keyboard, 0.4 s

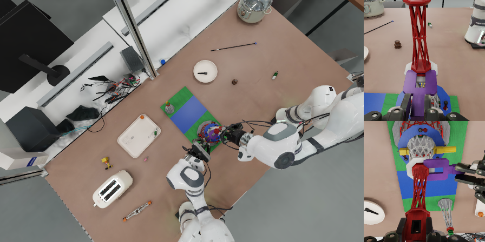R 220 798 66, -33 86 38, -75 0 -66, 24. L 156 920 8, 62 50 61, 70 0 -71, 17. Camera 1181, 0 99 14, 100 0 0

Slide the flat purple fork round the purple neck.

R> x24 L> d7 r1 w6 x17
